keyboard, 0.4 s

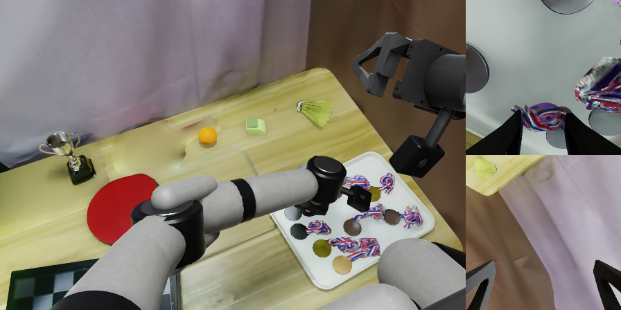R 198 376 367, -34 61 71, -90 -43 -6, 89. L 170 809 389, 0 100 0, -32 0 -95, 37. Camera 825, 0 84 54, 100 0 0

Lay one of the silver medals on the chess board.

L> r36 w1 i1 e1 x13
